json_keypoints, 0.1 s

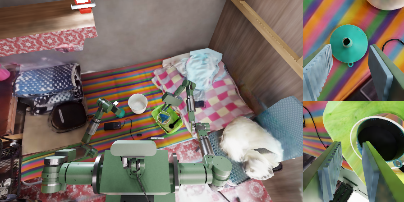R 540 -178 129, -36 50 -78, -1 -84 -54, 22. L 544 205 112, 30 -23 -93, -61 -79 0, 41. Camera -117 -45 1359, 51 -2 -86, 0 -100 2
{"right": {"points": [583.7, -238.6, 223.2, 540.6, -160.2, 140.5, 540.2, -195.9, 117.6]}, "left": {"points": [508.0, 232.7, 223.5, 525.1, 180.9, 112.4, 562.2, 228.6, 112.3]}}

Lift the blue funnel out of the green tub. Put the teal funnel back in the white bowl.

{"right": {"points": [582.5, -232.6, 207.7, 538.8, -154.8, 124.8, 538.2, -190.7, 102.2]}, "left": {"points": [514.6, 232.4, 211.5, 532.4, 181.0, 100.5, 568.6, 227.9, 100.4]}}
